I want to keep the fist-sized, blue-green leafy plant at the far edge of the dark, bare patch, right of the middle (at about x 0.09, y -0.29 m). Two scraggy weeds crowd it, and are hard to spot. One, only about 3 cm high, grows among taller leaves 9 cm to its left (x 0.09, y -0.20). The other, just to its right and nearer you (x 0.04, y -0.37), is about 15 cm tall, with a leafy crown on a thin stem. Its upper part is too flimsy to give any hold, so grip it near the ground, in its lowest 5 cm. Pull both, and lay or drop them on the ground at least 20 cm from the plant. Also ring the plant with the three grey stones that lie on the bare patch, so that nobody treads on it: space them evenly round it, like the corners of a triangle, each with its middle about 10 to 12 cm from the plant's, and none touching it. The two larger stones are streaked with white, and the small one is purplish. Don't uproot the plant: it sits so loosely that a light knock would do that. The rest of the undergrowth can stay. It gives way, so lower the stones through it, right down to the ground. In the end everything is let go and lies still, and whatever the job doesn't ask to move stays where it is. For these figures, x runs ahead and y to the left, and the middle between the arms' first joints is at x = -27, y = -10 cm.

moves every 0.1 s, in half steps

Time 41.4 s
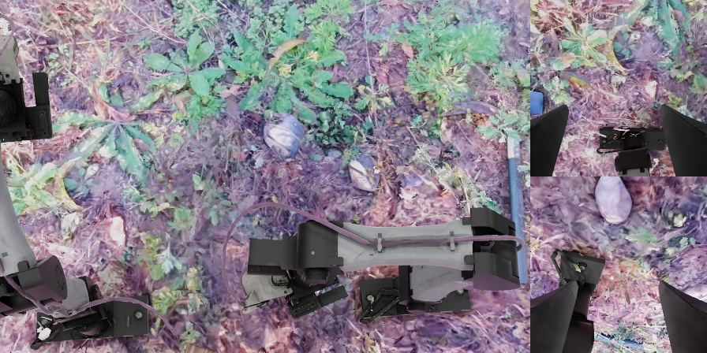C571 R525798304498600498457501590078 L402749356494590544599502511087

R463552468513450495500
R477570490510474497500
R501568506509490493500
R511558507507494487500
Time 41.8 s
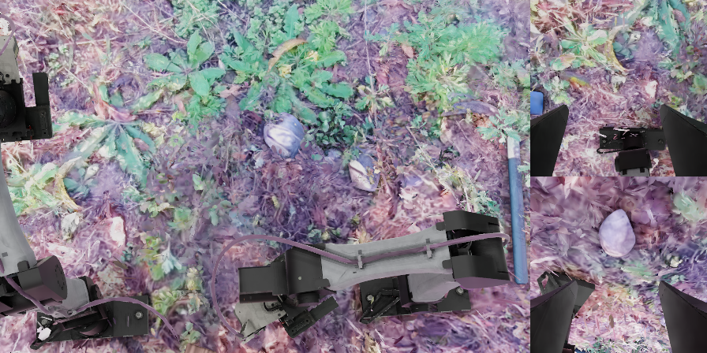C571 R520807301496600500444498583078 L402749356494590544599502511087

R508534505505496490500
R506520503505496492500
R506514503505496492500
R504512502505496494500
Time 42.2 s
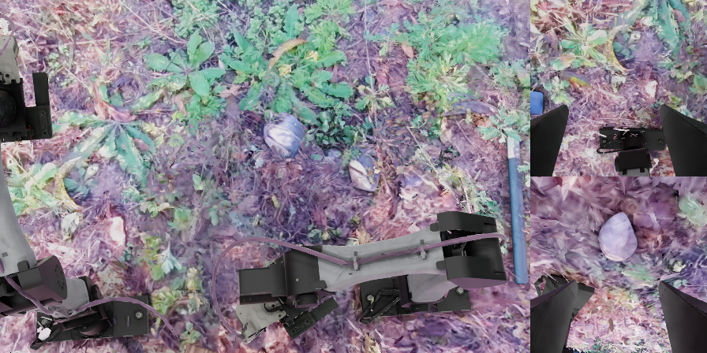C571 R520809301497600500444498583078 L402749356494590544599502511087

R504512502505496494500
R504512502505496492500
R504510502505498494500
R502506502
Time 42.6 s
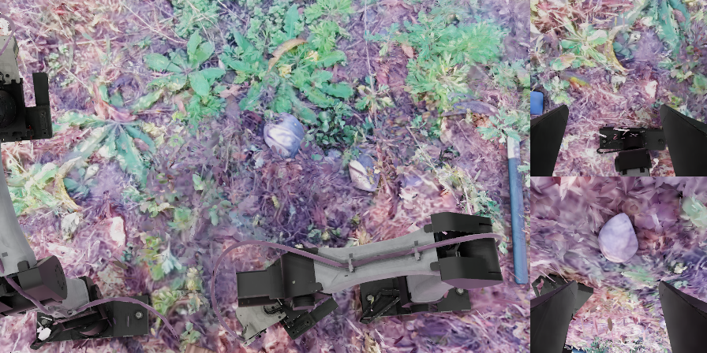C571 R521811301499600502443498582078 L402749356494590544599502511087

hold
hold
hold
hold
R490512497500494504500
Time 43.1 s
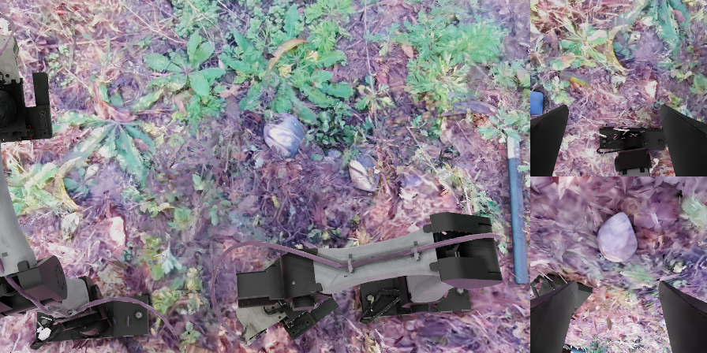C571 R520811302499600503442497582078 L402749356494590544599502511087

R480524494499488506500
R486540495500490504500
R496548500
R506548503
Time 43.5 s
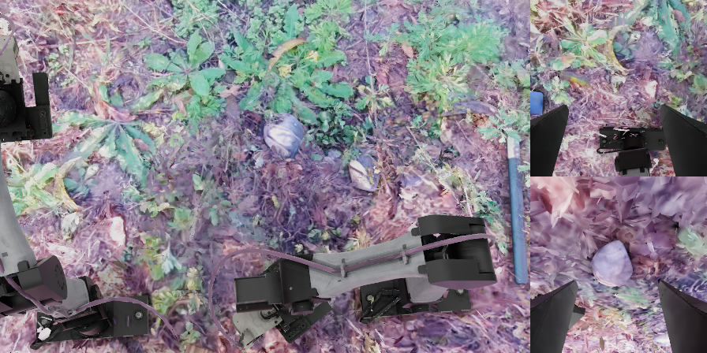C571 R518818301495600502439495579078 L402749356494590544599502511087

R510542503501500494500
R512532503501500494500
R512524503
R510516503500502496500
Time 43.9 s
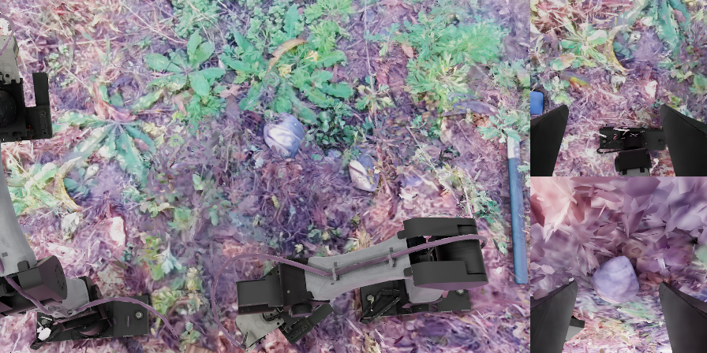C571 R519823301497600502439496579078 L402749356494590544599502511087

R508510503
R506508503
R506506503
R506506503
R506506503
R506508503
R506506503
R506506503
R506506503
R506506503
R506506503
R506506503
R506506503
R506506503
R506506503500500496460
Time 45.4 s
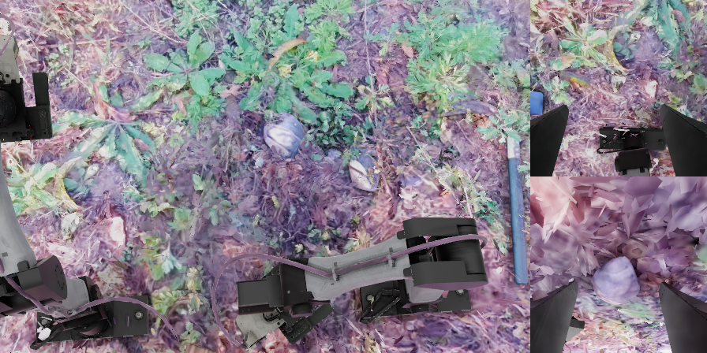C571 R519824301497600503439496579078 L402749356494590544599502511087

R506508503500500496460
R508506499496502496460
R511506495494502495460
R511506493494502495460
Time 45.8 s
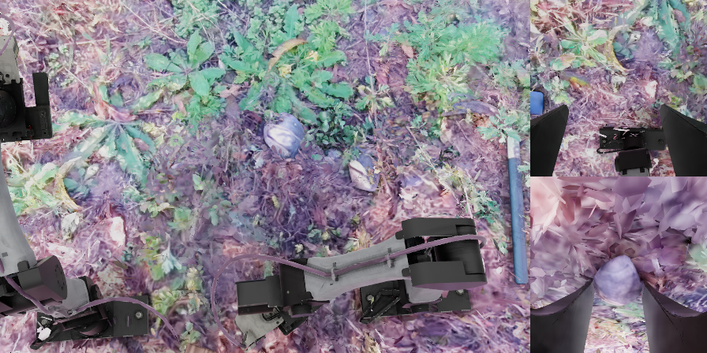C571 R519824302497600506438494578045 L402749356494590544599502511087

R509506493494500495460
R509506493494500495490
R509506493494500495490
R511506493494500495490
R509506493494500495490
R509506493494500495490
R509506493494500495490
R509506493494500495490
R509506493494500495490
R509506493494500495490
R509506493494500495490
R509506493494500495490
R511492493494500495490
R509478493494500495490
R507440493494502497490
R492400495
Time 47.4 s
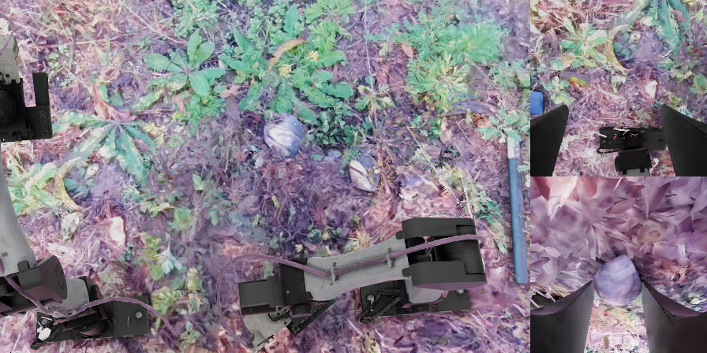C571 R524823302506600504438500578045 L402749356494590544599502511087

R485388533498530518490
R489394569499558530490
R518426604502582526490
R533450616504590522490
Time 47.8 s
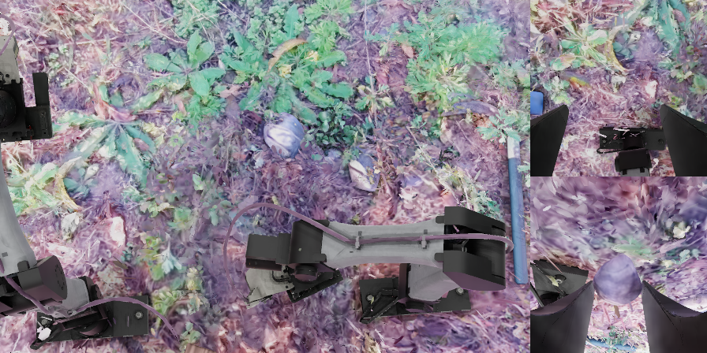C571 R529810314504600501466500594045 L402749356494590544599502511087

R541464618506592521490
R553470619506592517490
R561474618507592515490
R561474618509592513490
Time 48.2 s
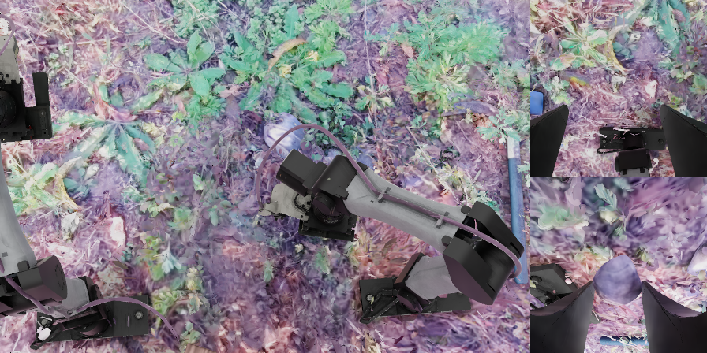C571 R539809332501600501514499599045 L402749356494590544599502511087

R559474622511592513490
R550472631513592513490
R547470639517592512490
R549468641517592510490
